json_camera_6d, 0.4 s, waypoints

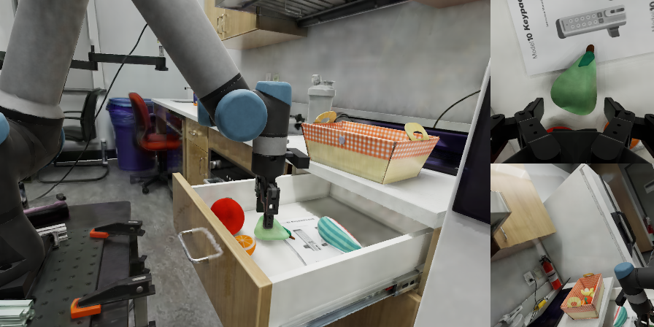R 44 123 642, -5 96 27, 15 28 -95, 73. Camera 388, 5 -96 -27
{"arm": {"position": [0.044, 0.123, 0.642], "rotation": [0.988, 0.012, 0.157, 0.147, 0.277, -0.949], "gripper": 0.073}}

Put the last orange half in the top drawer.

{"arm": {"position": [0.130, -0.041, 0.630], "rotation": [0.888, -0.137, 0.439, 0.459, 0.334, -0.823], "gripper": 0.074}}
